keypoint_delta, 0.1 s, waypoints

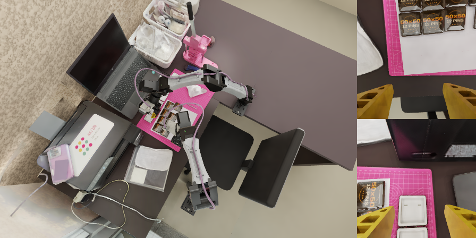R -180 1080 316, -42 69 -59, -86 -10 50, 59. L 6 1018 180, -18 97 14, 49 -4 87, 61. Camera 1147, 0 97 25, 100 0 0

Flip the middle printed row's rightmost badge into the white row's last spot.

R512449504494496487465480515 L500500501497500495501499503
